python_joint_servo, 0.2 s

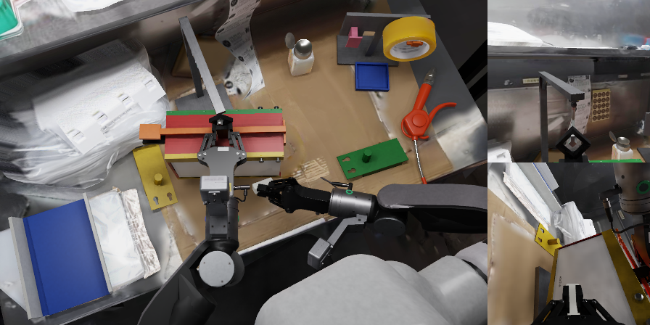R joints -22 65 -37 -124 -34 -2 -18, 301 -64 116, 67 72 -18, 42 -17 89, 8. L joints -20 34 66 -123 -35 8 42, 422 -41 231, 87 -48 -6, -48 -88 3, 22. Camera 135 75 1077, 24 -13 -96, -49 -87 0
right.servo_j([-0.385, 1.137, -0.654, -2.159, -0.599, -0.035, -0.313])
right.gripper.move(0.008)
left.servo_j([-0.341, 0.600, 1.146, -2.148, -0.614, 0.146, 0.729])
left.gripper.move(0.022)

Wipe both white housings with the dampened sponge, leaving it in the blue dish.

right.servo_j([-0.283, 0.970, -0.718, -2.109, -0.747, 0.025, -0.235])
right.gripper.move(0.000)
left.servo_j([-0.337, 0.599, 1.147, -2.151, -0.618, 0.144, 0.729])
left.gripper.move(0.000)
